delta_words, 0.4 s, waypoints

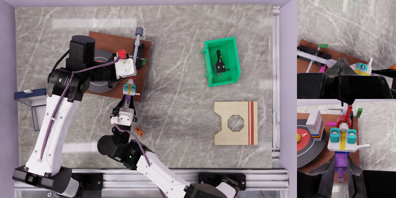R -80 729 7, 13 13 98, 99 1 -14, 20. L -59 658 82, 86 50 8, 14 -8 -99, 0. Camera 856, -1 100 0, 100 1 0

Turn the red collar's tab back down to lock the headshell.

R right 2 up 1 away 2 tipaway 0 close 20 L left 2 down 18 near 1 tipnear 3 ccw 1 tipleft 2
